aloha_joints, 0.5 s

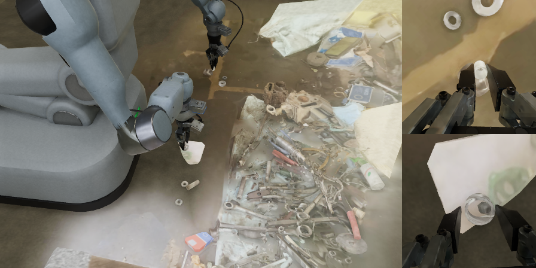R joints -34 80 -62 82 120 7 73, 203 77 22, 0 0 -100, -23 -97 -1, 41. L joints 11 -16 79 -66 -51 20 28, 277 593 66, 0 0 -100, -60 -80 0, 15. Camera 386 -845 1000, -9 71 -70, 99 11 -1
[0.189, -0.279, 1.385, -1.157, -0.893, 0.356, 0.494, 0.14, -0.592, 1.401, -1.085, 1.436, 2.090, 0.116, 1.279, 0.41]

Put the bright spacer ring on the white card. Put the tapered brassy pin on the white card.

[0.189, -0.279, 1.385, -1.157, -0.893, 0.356, 0.494, 0.05, -0.573, 1.386, -1.079, 1.508, 2.094, 0.133, 1.340, 0.39]
